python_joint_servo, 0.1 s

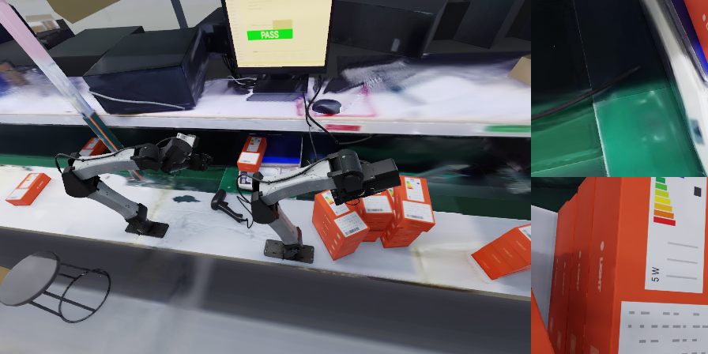R joints -79 71 93 -89 -30 -94, 124 -539 297, 56 -23 -80, 22 -88 41, 98. L joints -65 77 73 -46 -40 -40, 243 71 249, 79 -17 -59, -18 -98 4, 98. Camera -341 -395 905, 60 20 -77, 20 -98 -10
right.servo_j([-1.384, 1.244, 1.616, -1.550, -0.524, -1.638])
right.gripper.move(0.098)
left.servo_j([-1.131, 1.352, 1.278, -0.804, -0.700, -0.706])
left.gripper.move(0.098)

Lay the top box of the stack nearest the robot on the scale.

right.servo_j([-1.344, 1.158, 1.571, -1.577, -0.409, -1.705])
left.servo_j([-1.113, 1.223, 1.156, -0.802, -0.647, -0.621])
